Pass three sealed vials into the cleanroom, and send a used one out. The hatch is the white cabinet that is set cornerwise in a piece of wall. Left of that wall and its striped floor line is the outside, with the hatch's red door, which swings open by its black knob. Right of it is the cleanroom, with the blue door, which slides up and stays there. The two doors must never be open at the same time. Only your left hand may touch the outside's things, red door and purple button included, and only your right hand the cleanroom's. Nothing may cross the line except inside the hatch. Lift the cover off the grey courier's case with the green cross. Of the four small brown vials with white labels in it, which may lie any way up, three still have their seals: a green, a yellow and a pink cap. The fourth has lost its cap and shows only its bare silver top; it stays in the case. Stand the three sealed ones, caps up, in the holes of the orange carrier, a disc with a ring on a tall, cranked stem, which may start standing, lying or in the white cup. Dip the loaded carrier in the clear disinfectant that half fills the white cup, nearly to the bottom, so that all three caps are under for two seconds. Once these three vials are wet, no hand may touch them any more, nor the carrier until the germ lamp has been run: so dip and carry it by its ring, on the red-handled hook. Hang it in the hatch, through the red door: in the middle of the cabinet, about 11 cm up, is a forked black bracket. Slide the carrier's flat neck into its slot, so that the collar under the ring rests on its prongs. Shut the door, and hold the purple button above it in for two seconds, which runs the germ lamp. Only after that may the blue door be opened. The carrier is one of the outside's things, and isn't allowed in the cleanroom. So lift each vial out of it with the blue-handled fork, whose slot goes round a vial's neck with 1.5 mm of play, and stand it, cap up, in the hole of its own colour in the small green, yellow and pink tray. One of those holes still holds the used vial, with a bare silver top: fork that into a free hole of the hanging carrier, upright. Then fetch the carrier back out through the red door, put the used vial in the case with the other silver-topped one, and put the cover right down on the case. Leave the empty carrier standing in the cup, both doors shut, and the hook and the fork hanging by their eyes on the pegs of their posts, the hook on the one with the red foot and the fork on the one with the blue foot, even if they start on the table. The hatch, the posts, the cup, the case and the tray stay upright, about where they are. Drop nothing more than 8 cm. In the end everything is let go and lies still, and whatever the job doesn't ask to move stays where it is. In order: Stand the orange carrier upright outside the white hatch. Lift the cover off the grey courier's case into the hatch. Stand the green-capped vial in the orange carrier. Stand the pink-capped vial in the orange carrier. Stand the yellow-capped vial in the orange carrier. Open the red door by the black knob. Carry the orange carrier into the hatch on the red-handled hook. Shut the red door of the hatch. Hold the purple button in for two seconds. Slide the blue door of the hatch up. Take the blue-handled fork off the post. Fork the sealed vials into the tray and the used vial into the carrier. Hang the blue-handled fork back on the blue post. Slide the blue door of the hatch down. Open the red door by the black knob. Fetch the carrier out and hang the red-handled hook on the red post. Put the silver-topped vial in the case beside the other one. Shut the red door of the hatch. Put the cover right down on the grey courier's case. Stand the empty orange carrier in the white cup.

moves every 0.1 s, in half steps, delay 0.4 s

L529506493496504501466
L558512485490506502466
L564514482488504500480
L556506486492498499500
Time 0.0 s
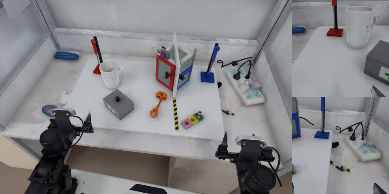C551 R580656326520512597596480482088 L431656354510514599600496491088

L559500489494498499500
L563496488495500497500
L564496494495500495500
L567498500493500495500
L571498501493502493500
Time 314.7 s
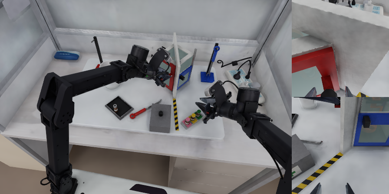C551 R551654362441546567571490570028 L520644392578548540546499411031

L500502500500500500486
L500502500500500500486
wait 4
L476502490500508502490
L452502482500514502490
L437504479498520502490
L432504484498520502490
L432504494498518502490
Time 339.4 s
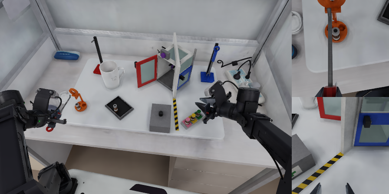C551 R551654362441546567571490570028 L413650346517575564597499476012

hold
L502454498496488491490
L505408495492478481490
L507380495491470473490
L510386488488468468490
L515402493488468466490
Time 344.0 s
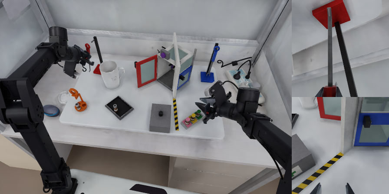C551 R551654362441546567571490570028 L429636424529569566416486552012

L500496520501490494490
L500494522503492495490
L502496522503492495490
L502496520503492495490
L502492520503494495490
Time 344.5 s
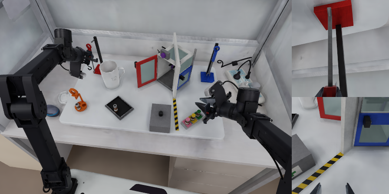C551 R551654362441546567571490570028 L430639428528569567409498541012

L502494520503494495490
L501492516504494497490
L500492510
L499488508
L497488507
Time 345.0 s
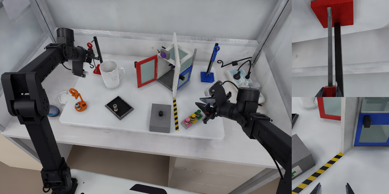C551 R551654362441546567571490570028 L430641432528569567407502537012

L499488506
L499488506
L499490504
L498494502
L498496502
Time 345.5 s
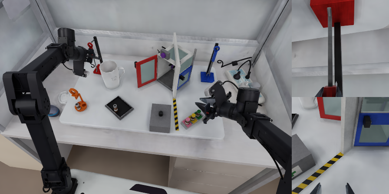C551 R551654362441546567571490570028 L431641433528568567407502536012

hold
hold
hold
hold
L503500506
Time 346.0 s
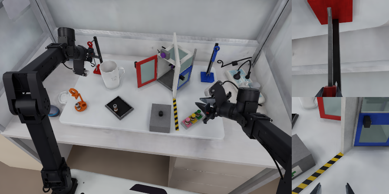C551 R551654362441546567571490570028 L430640433527567569406502535012

L504502511498502500490
L507506515
L509514515
L508514513
L508512513
L506510513
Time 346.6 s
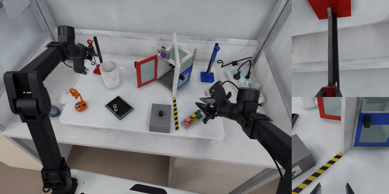C551 R551654362441546567571490570028 L431639435527567570406501535012

L503508508
L503510506
L504512509
L504512509
L503510504
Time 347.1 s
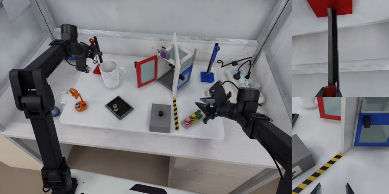C551 R551654362441546567571490570028 L432640439527567569407501536012

L502506500
L502506498
L502508498
L502508498
L502506498
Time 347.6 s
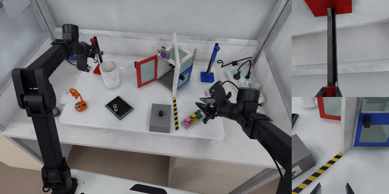C551 R551654362441546567571490570028 L432641441527567569407501536012

hold
hold
L500502500500500498517
L500502500500500498517
L500502500500500500513
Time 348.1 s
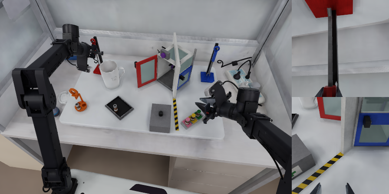C551 R551654362441546567571490570028 L433642441527568568407502536012

hold
hold
hold
hold
hold
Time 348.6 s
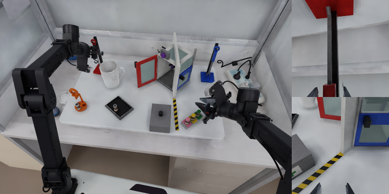C551 R551654362441546567571490570028 L433642441527568568407502536027

hold
L491492471
L484486444500502502500
L490478457
L494458467509508515500
L498454458509514529500
L503450451509518537500
L504450455510518541500
L502468453508518541500
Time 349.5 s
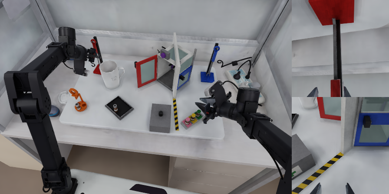C551 R551654362441546567571490570028 L431640433527568568407501536027

L501478451506518542500
L501486449506520542500
L501490449506520544500
L501496449506518544500
L501500449506518544500
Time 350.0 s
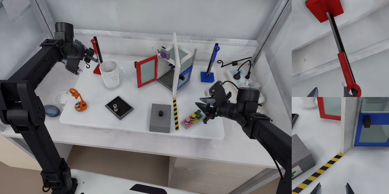C551 R551654362441546567571490570028 L432630423518569570416473548027

L501504449506518542500
L499504449508518543500
L499504451508518543500
L497502452508518543500
L497504452506518544500
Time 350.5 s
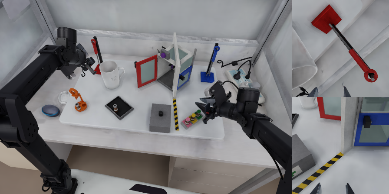C551 R551654362441546567571490570028 L435629411508570571438448559027

L497504450506518544500
L499506449504518544500
L497506450504518544500
L497506450504518544500
L497506450502516544500
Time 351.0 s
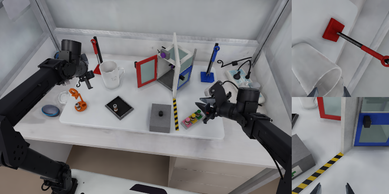C551 R551654362441546567571490570028 L437631398497568573468430564027

L497506452502516544500
L495508450500516545500
L493512448498514545500
L491514451498514545500
L486520456498514547500
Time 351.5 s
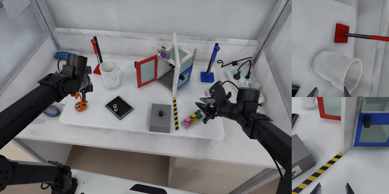C551 R551654362441546567571490570028 L440633384488563576505424564027

L485522460498514547500
L482524467498514547500
L479524473498514547500
L476528478498512547500
L474530482498512545500
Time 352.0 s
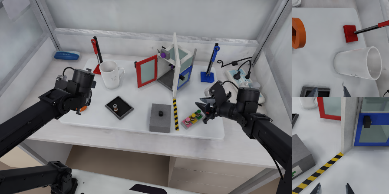C551 R551654362441546567571490570028 L440638373480559578535430562027

L473534487496512545500
L472536491496512547500
L469540496496512547500
L467540498498512547500
L467536500498512543500
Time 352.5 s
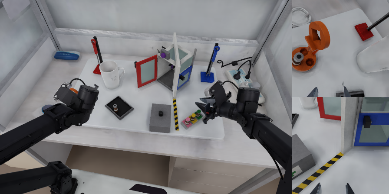C551 R551654362441546567571490570028 L437647367471554579564449558027

L472528501499510537500
L476520502500508531500
L484508503502502520500
L486506503501502518500
L486508501499502516500
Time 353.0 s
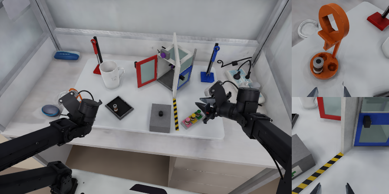C551 R551654362441546567571490570028 L431660365465547581583475550027

L486512499499502516500
L488510500499502516500
L488508500501500516500
L486506501501500514500
L486508501501500514500
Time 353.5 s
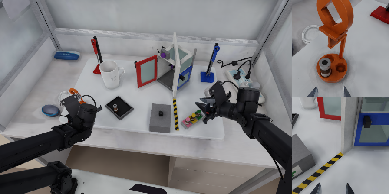C551 R551654362441546567571490570028 L428664365463542583588488546027

L490504500500500510500
L494498499501498506500
L494496499
L494496499
L494496499
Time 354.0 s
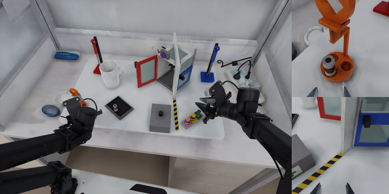C551 R551654362441546567571490570028 L426667364462540583590496543027

L494496499
L496498499
hold
hold
hold
hold
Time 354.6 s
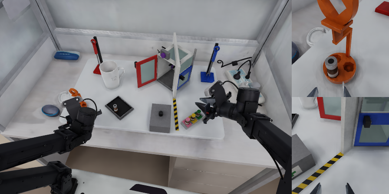C551 R551654362441546567571490570028 L425667364460539583590497544027

L493508516
L487512529
L491510528
L496508525
L498508523
L498506521
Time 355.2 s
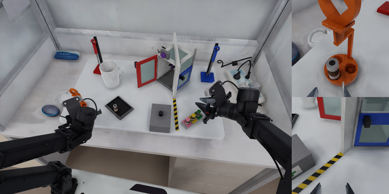C551 R551654362441546567571490570028 L423669367458539582589499546027

L499502516
L501502516
L501502516
L499504518
L501502516
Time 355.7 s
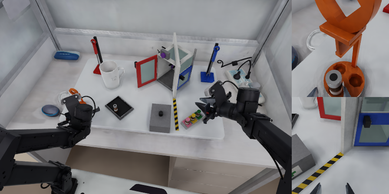C551 R551654362441546567571490570028 L421671370458539582589499546027

L504500511
L503496508
L505498505
L505498505
L505498505
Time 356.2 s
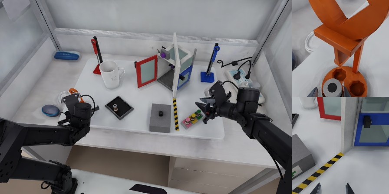C551 R551654362441546567571490570028 L420672373458539582589499546027

L503498504
hold
hold
L500500500500500500473
L500500500500500502473
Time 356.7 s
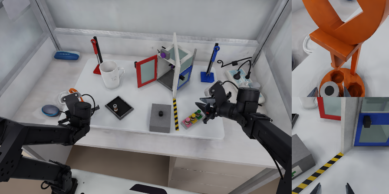C551 R551654362441546567571490570028 L421672374460539583589498545027

L500500500500500502485
L500498500500500500485
L500500498500500500485
hold
hold
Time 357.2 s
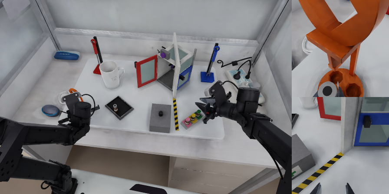C551 R551654362441546567571490570028 L421672374460539583590498544015

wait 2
L500492500
L500482500
L500476500
L500474500
L498486498
L500496498
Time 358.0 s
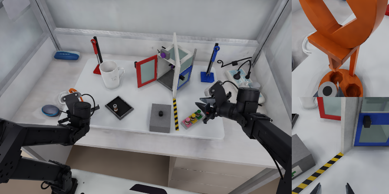C551 R551654362441546567571490570028 L421670374460538583590498544015

L510500478
L523498457
L539488456498502500490
L549478467498504500490
L549472477498506500490
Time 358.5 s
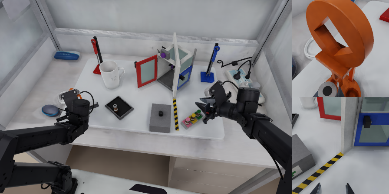C551 R551654362441546567571490570028 L422666373461538584590498543015

L552470482500506500490
L556470486498508500490
L561468489500510500490
L537478491
L540486497498504502490
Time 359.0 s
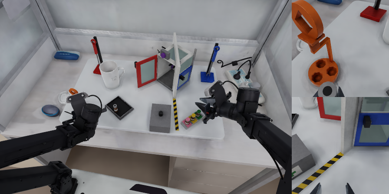C551 R551654362441546567571490570028 L433662366466538586593498537015

L555486500498506502490
L569482502500510500490
L545486502
L544492506502506502490
L556494508502508502490
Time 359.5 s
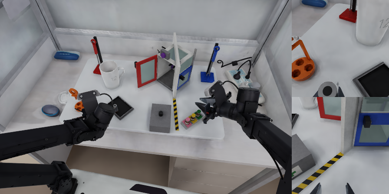C551 R551654362441546567571490570028 L447656364474539588596498529015

L573492511502512500490
L548492509502506500490
L547498514502508500490
L559506520502512502490
L569506520502514500490
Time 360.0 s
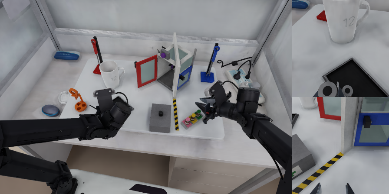C551 R551654362441546567571490570028 L462655365482539590598499520015

L552504515502512498490
L521514516502510498490
L500524520500510500490
L493528520500510502490
L497522517500508500490
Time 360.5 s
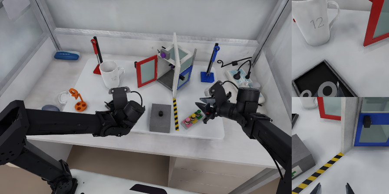C551 R551654362441546567571490570028 L475656368490539592599498512015

L500516512502508500490
L500514510
L500512510
L500512510500504500490
L498512509
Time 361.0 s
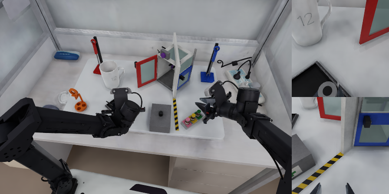C551 R551654362441546567571490570028 L475662372496539592600498505015

L498512509500506500490
L499508506
L503502504
hold
hold
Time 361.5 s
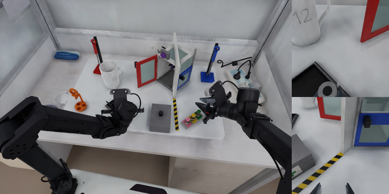C551 R551654362441546567571490570028 L474665373498538592600498503015

hold
L502510500
L502516500
L500518500
L500514500
L500514502
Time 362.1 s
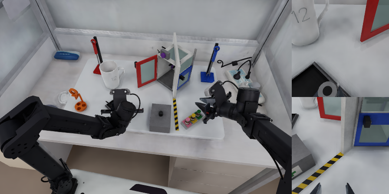C551 R551654362441546567571490570028 L474666374499538592600498501015

L500516502
L500512500
L500506500
hold
hold
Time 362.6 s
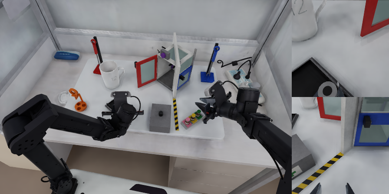C551 R551654362441546567571490570028 L474669374500538592600498501015

hold
L500502500498500498514
L500500500498500498510
L498500500498500500508
L500500500
